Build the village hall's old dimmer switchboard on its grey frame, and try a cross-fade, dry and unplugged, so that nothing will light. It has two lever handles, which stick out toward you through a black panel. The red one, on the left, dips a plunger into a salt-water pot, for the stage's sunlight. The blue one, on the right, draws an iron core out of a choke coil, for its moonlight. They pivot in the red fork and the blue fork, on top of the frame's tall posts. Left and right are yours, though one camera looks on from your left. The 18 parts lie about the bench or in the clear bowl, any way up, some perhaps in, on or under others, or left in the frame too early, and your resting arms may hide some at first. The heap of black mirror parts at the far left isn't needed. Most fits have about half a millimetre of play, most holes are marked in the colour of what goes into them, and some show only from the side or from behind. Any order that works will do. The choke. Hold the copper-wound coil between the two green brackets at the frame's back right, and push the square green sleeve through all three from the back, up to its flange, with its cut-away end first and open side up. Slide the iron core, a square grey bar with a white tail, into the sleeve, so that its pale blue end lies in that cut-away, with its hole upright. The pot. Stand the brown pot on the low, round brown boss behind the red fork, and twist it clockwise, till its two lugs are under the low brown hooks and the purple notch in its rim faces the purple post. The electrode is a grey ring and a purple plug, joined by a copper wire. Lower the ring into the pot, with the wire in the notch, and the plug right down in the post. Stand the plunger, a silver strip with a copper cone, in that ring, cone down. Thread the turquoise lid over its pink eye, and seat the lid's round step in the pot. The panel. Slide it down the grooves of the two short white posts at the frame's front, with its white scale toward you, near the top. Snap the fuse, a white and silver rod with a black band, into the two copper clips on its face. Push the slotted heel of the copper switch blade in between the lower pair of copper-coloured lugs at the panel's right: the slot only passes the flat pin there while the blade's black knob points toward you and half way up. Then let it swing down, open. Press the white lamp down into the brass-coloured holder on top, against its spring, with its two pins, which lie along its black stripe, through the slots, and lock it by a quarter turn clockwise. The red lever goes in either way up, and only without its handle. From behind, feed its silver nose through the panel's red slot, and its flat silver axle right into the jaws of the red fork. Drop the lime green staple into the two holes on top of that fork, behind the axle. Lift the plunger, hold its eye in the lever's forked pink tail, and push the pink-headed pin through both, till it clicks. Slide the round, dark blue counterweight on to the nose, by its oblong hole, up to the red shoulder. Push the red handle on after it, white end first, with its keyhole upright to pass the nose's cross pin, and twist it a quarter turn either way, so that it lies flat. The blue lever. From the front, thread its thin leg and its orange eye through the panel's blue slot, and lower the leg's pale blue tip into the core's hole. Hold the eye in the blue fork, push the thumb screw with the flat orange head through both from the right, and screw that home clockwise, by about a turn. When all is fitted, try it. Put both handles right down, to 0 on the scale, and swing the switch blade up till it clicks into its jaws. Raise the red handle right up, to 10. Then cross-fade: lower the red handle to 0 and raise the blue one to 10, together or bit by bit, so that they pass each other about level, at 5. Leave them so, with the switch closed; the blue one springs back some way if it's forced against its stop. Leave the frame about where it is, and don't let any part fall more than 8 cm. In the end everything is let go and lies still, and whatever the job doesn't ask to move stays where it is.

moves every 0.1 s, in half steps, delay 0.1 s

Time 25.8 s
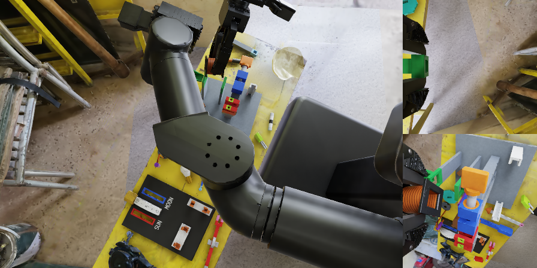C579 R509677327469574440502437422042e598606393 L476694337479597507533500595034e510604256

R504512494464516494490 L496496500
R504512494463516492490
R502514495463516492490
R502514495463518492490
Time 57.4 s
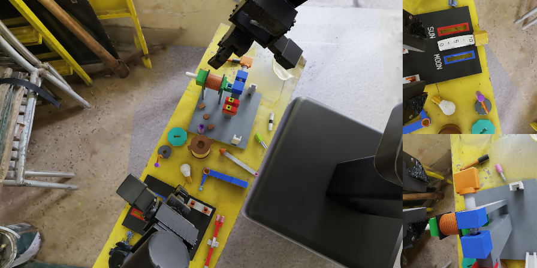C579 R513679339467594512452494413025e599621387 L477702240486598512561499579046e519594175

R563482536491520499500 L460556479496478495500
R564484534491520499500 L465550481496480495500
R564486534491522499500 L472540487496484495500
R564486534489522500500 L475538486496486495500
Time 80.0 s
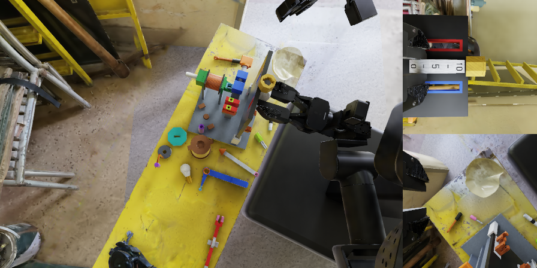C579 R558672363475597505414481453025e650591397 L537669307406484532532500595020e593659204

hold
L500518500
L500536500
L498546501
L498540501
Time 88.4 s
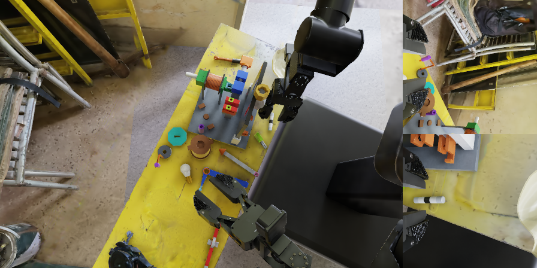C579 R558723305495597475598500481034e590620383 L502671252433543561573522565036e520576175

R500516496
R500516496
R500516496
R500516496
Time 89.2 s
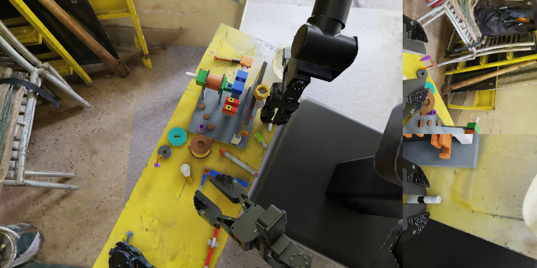C579 R558728304495597475598500481011e589622381 L502671252433543561573522565036e520576175

R502502499500500500490
R502502499500500500489
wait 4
R501470502
R501438504501500502490
R499410520502502512490
R501404536503502518490
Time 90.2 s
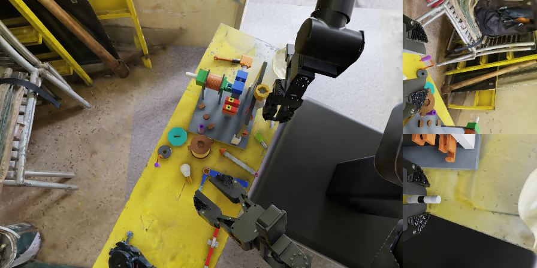C579 R558718307492597476598503480011e592617385 L502671252433543561573522565036e520576175

R508406557505502524490
R507408566505502530490
R510410571506502532490
R512410572505502530490
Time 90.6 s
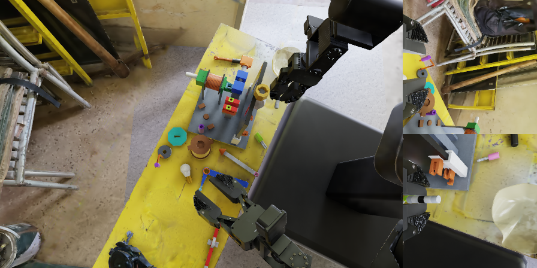C579 R559703319475595480595520478011e605608394 L502671252433543561573522565036e520576175

R513410570505502530490
R516412571505502530490
R519416568504502528490
R520454535501502515490e648486474
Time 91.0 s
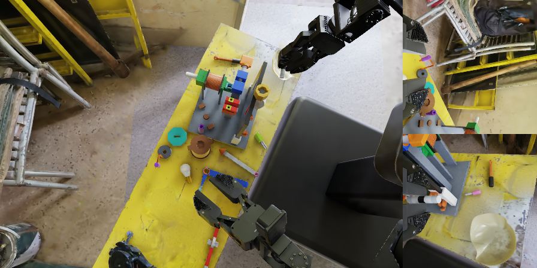C579 R559684335453587485588543479011e632595400 L502671252433543561573522565036e520576175

R515486507e563500485
R505496496
R501496497
R499496498
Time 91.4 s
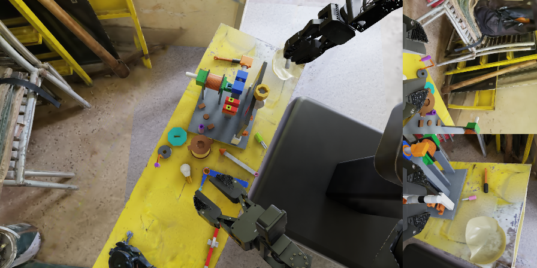C579 R561681338450586485586546478011e648593397 L502671252433543561573522565036e520576175

R499496498
R499496498
hold
hold
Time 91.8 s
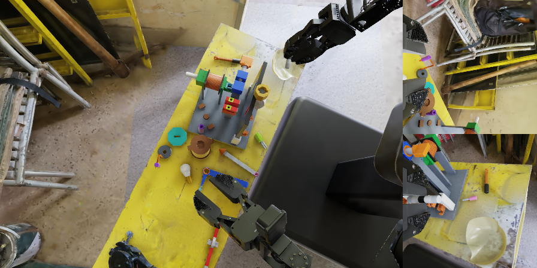C579 R561681337450585485586546478011e648593397 L502671252433543561573522565036e520576175

hold
hold
R493522505492512507490
R486546509486522514490
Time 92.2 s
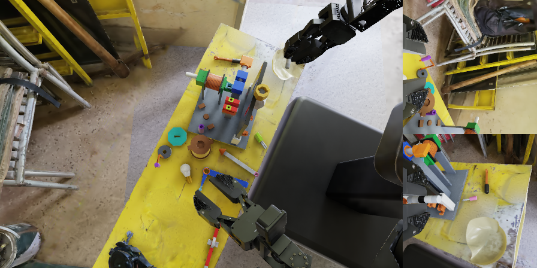C579 R560681337448584485584548476011e648593397 L502671252433543561573522565036e520576175

R493570515483528513490
R493570515485528512490
R494572517485528512490
R489570517484526514490
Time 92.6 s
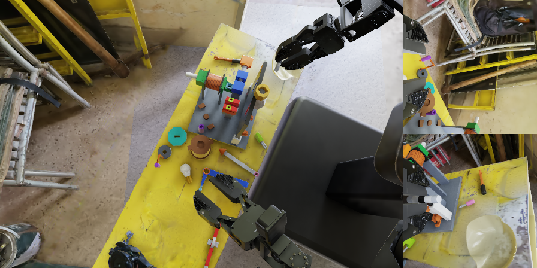C579 R557691339435575487572554455011e644595398 L502671252433543561573522565036e520576175

R492570518483526513490
R494568517485526512490
R498544511460544502490
R507524506433562491490
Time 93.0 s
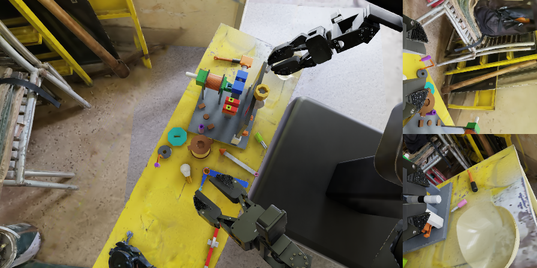C579 R554702341426566490555552434011e636600399 L502671252433543561573522565036e520576175

R500506511426572489490
R500504511426572489490
R501504508424570492490
R503506507424570490490
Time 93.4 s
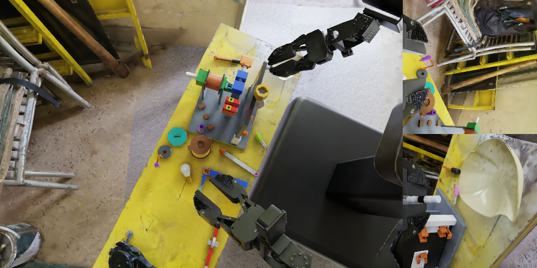C579 R554703341426566491514502401011e640603398 L502671252433543561573522565036e520576175

R504508505424570490490
R503504501424568490490
R504506500424568490490e514524491
R501500497424570490490e514522491
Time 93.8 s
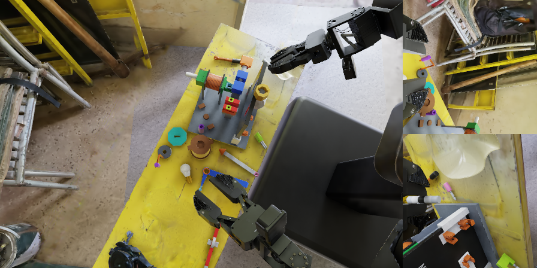C579 R554704342426567491464450421011e642607396 L502671252433543561573522565036e520576175

R502500495422570491490
R499496492423570493490
R497494493431562494490
R493492494454540498490
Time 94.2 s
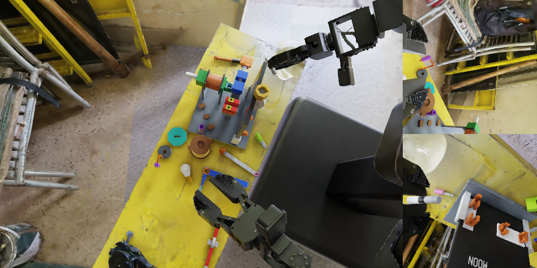C579 R555705342427567492434426484011e644610395 L502671252433543561573522565036e520576175

R493492498450544497490
R499498498431562492490
R494492500421572493490
R488490502414578494490
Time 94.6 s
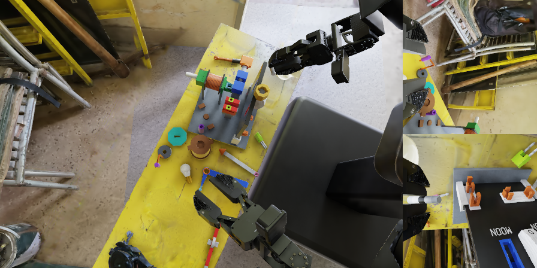C579 R556705341427567491434434537011e645608395 L502671252433543561573522565036e520576175

R489494511414582492490
R489496517416582491490
R495500515422574491490
R500504511426570491490
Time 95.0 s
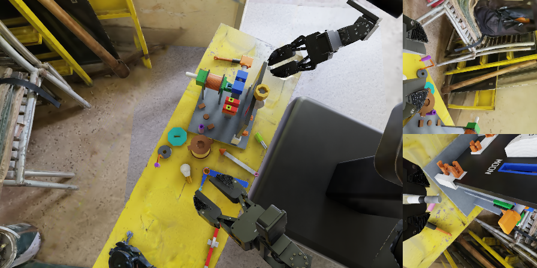C579 R554704341426566490470480593011e648606395 L502671252433543561573522565036e520576175

R501504508426570489490
R502506506424570490490
R503506501424570490490e517520487
R506508500424570490490e517522487
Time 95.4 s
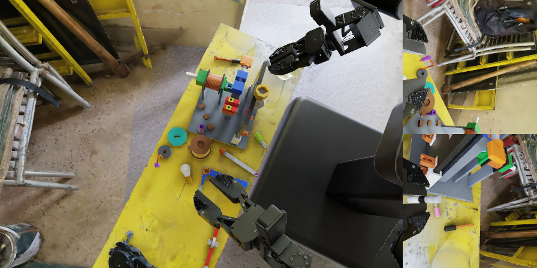C579 R554703342426566491520534592011e650608394 L502671252433543561573522565036e520576175

R503502501422570491490
R501500497422570491490
R499498498424570492490
R498496494423570493490
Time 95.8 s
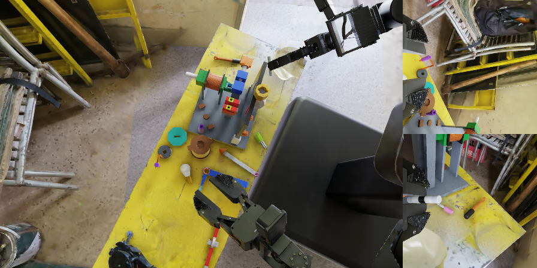C579 R555705343426567491562572530011e652611392 L502671252433543561573522565036e520576175

R496494495429564492490
R493492498454542496490
R495488470485514512490
R502492442502502523490
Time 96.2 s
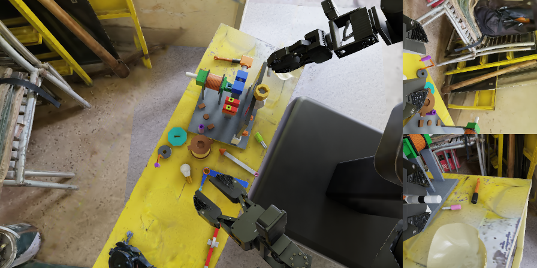C579 R553703341423563492564576487011e652614391 L502671252433543561573522565036e520576175

R514504439501500515490
R513508444502500512490e513554467
R503502439505500519490e514566456
R507508423501500521490
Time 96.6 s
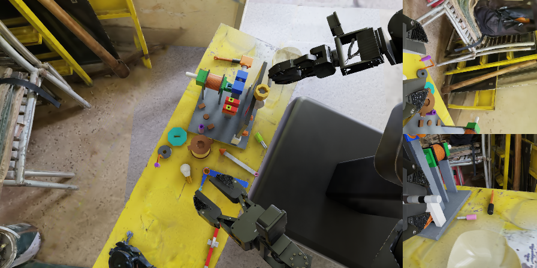C579 R553701330415553493553584489011e653623386 L502671252433543561573522565036e520576175

R511512455502500512490
R502516454502498510490
R488514445504500518490
R487518426503500518490
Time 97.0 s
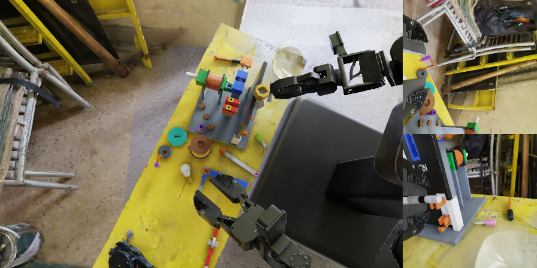C579 R552701319409542493542590490011e653634378 L502671252433543561573522565036e520576175

R498518454504500509490
R489522459503498507490
R477524455504498511490
R475524450504498511490e494544443
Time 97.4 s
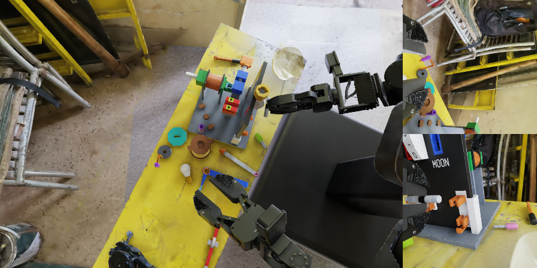C579 R550704308406533494534594492011e651644369 L502671252433543561573522565036e520576175

R480522463504500509490e498534449
R490518480
R492514484
R489512483501500504490
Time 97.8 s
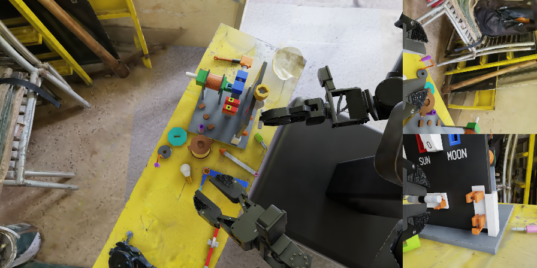C579 R546707301404528494528596493011e650650360 L502671252433543561573522565036e520576175

R489510481
R491512486501500504490
R491510488
R491510488501500502490
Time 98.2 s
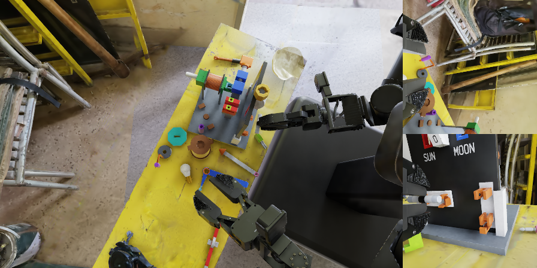C579 R544709298403525494526596494011e648653357 L502671252433543561573522565036e520576175

R493508488
R493508488501500502490
R495508493
R497506499
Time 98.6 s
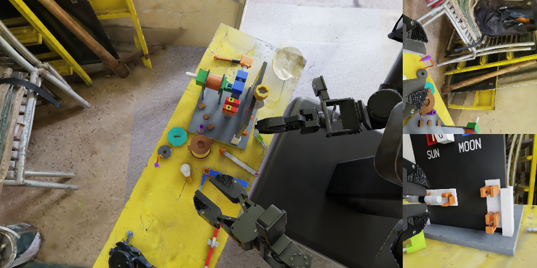C579 R543710295403524494524597494011e647654354 L502671252433543561573522565036e520576175

R498504501
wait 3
R500504500
hold
hold
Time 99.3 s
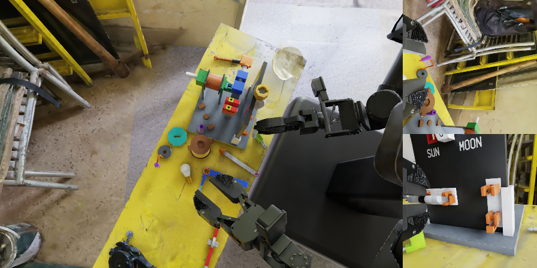C579 R542710295403524494524597494011e647654354 L502671252433543561573522565036e520576175

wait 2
R493504503502498499490
R484508508
R481504511
R485502510
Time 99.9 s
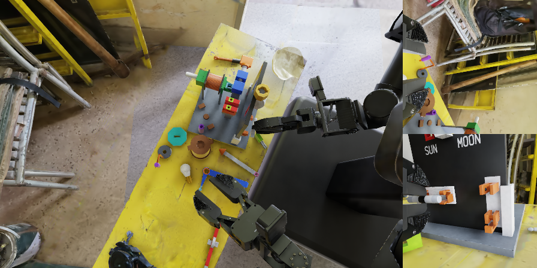C579 R541711296403524493525597495011e645654355 L502671252433543561573522565036e520576175

R488500509
R491500510
R487498511502508499490
R483498513503516501490
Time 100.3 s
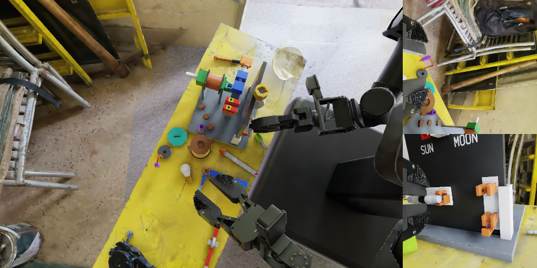C579 R538711297403524495525597495011e644655354 L502671252433543561573522565036e520576175

R488498509501514502490
R488498509501512502490
R487496511501516502490
R488496509501514502490
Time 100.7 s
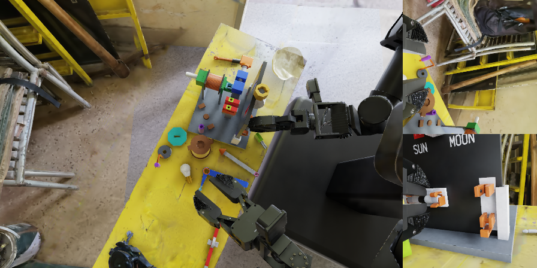C579 R536711298403524503524597493011e644657349 L502671252433543561573522565036e520576175

R492496507501506502490
R493496509
R493496509
R493496509
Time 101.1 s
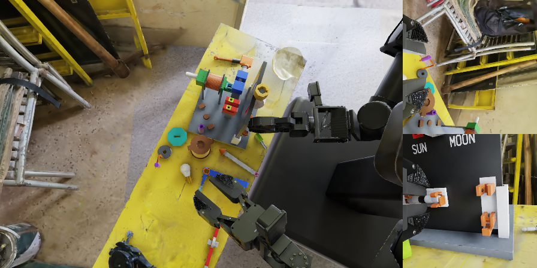C579 R536711298403524506523597492011e644658346 L502671252433543561573522565036e520576175

R493496509
R493496509
R493496509
R493496509
R493496509
R493496509
R493496509
R493496509
R493496509
R497498503 L497490493516502492540
R500502500500500500490 L495478487531504486540
R500502500500500500514 L489476476535502485539
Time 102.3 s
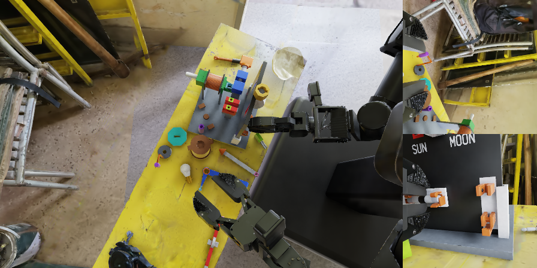C579 R536711298403523506523597492011e644658346 L502668252437539567575510565061e520577174

R500500500500500500514 L489478476535502485521
R526492497504496500511 L488478474534502483510
R552484491507494502505 L490480474534502483500
R548480480518486502540 L491480476534502483500
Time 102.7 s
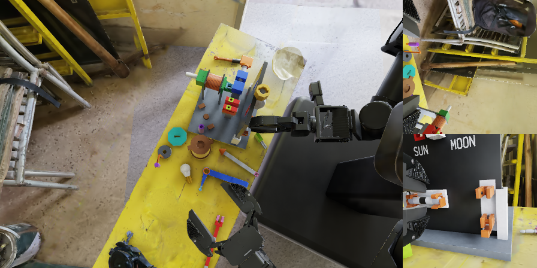C579 R539710298403523506522597495022e644658347 L500663249442529576576487563083e522579171

R530476472526478505540 L491480476534502483500
R509476473529474508540 L492478478534502483500e502526495
R504484477531474508525 L494480479533502481500e516516481
R497482475531476508513e484496521 L491478476535500480500
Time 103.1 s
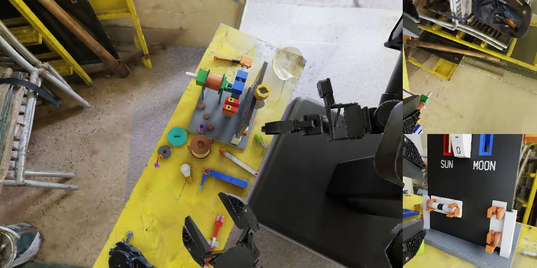C579 R544706293402519495518597515064e644656352 L499658245448516584575463554083e522585170

R498482477533476507506e487494522 L488472474540500481500
R500486477533476507500 L488468473542500480500e550488458
R499484479531476508500 L489466472547500478500e557486453
R499484475531474508500 L486458473549500477500e550490462
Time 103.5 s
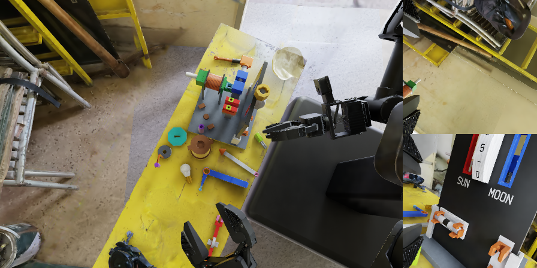C579 R543702287403517481508591541074e640654358 L498654241451502587570441541083e528584165

R497482475531474508500 L483456477548500480500
R497480475531476508500 L480462480541500485500
R497478475529476508500 L485470482537502484500
R497480475529476508500 L487472481537502484500
